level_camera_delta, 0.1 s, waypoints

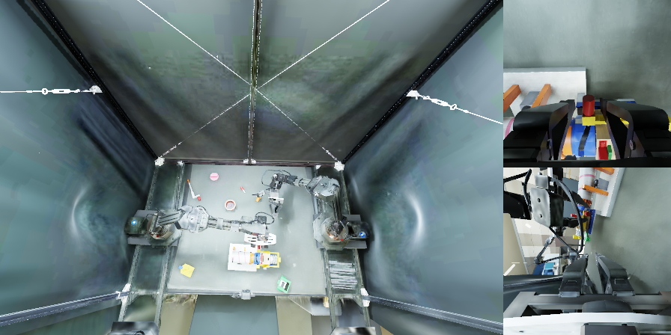R 159 1136 256, -13 29 -95, -15 94 31, 12. L 71 1158 101, -1 98 -18, 100 -1 -8, 28. Camera 1252, 3 90 43, 100 -3 0

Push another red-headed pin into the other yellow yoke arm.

R500500500501500501499 L500500500501500500502
